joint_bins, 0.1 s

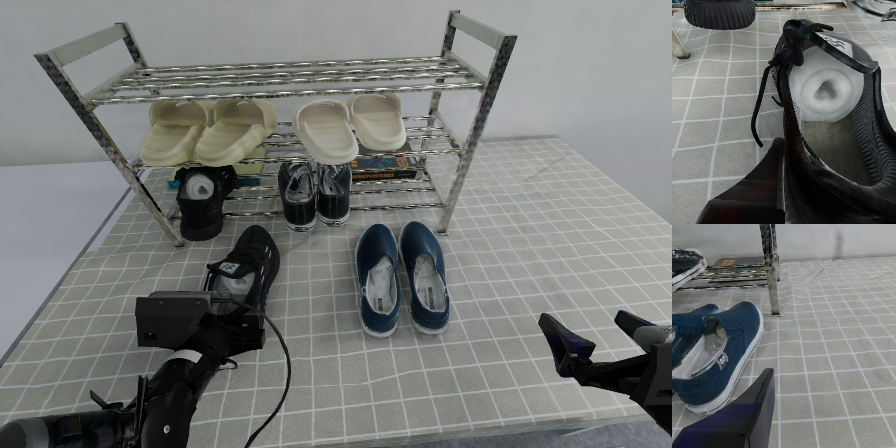R joints 1 1 0 -3 26 5, 169 -295 140, 93 -1 -36, -1 -100 -1, 100. L joints -52 75 -5 -63 -45 26, 243 217 80, 85 -4 -53, -6 -100 -2, 75. Camera 15 43 504, 70 -1 -71, -4 -100 -2

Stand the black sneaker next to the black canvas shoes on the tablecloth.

128 128 128 128 128 128 255 129 137 129 136 122 117 127
